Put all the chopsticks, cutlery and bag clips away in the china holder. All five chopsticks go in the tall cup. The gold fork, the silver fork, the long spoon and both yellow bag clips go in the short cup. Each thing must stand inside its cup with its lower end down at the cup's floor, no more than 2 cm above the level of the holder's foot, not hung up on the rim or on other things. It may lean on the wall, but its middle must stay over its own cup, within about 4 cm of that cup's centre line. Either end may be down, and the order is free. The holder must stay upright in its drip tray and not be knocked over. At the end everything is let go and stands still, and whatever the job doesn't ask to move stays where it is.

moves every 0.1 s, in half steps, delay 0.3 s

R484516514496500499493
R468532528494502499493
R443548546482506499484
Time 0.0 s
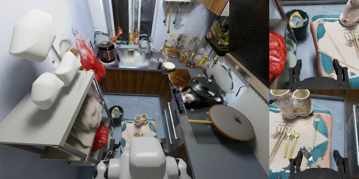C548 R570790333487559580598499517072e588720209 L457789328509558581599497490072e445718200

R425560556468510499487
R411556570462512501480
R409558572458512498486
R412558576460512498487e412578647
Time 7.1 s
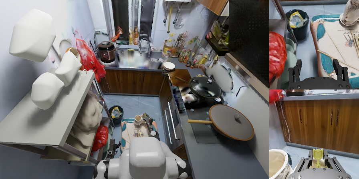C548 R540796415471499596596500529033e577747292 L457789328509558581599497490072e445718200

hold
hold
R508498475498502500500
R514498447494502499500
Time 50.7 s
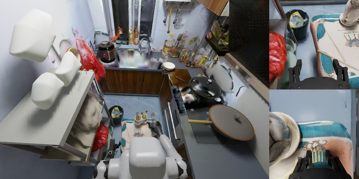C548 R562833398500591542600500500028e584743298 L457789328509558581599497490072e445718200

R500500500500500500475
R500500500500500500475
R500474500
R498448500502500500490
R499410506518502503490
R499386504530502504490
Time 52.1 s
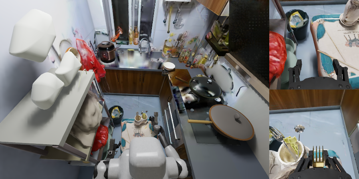C548 R560785402498549587600507499025e595748272 L457789328509558581599497490072e445718200

R470402528551502507490
R467410536550502505490
R456424550540502506490
R451444558528502504490
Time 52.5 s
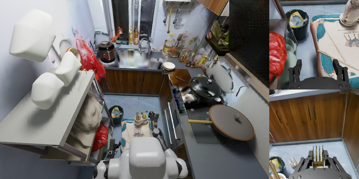C548 R555762407498511599599511501025e592749270 L457789328509558581599497490072e445718200

R458466553516502502490
R469488544506500501490
R486498524
R495498507
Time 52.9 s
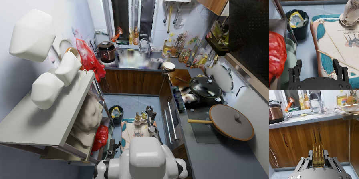C548 R546749417499488599599514502025e584749279 L457789328509558581599497490072e445718200

hold
hold
hold
hold
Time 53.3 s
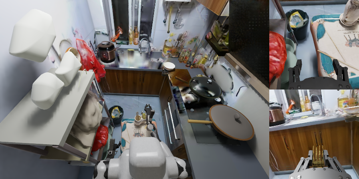C548 R545749420499487599599514502025e581749283 L457789328509558581599497490072e445718200

R498526498
R499552496
R497582493
R497594492
R497588493
R499576496
R498554498
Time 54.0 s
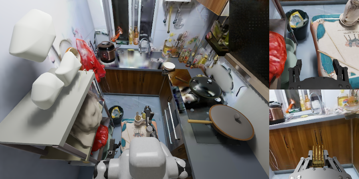C548 R544760419499486599599514503025e579749284 L457789328509558581599497490072e445718200

R500542498
R500530500e499494520
R500528500e501492522
R500516500500500498515
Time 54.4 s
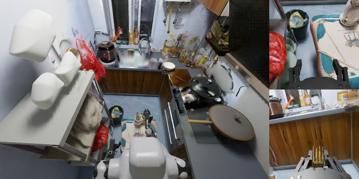C548 R544774418499487599599514503025e575749287 L457789328509558581599497490072e445718200

R504508501500502500515
R504502501500502500512
hold
hold
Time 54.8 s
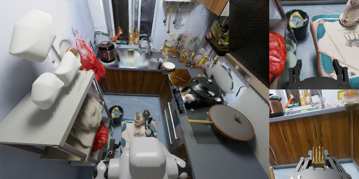C548 R544778418499487599599514502036e574748289 L457789328509558581599497490072e445718200

hold
hold
hold
R496500473
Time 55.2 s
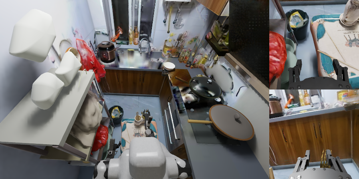C548 R544778418500487599599514502038e575748288 L457789328509558581599497490072e445718200

R490500444498498500500
R466514412491490495500
R446520397485486490500
R430526399476478484500
R422528410468470481500
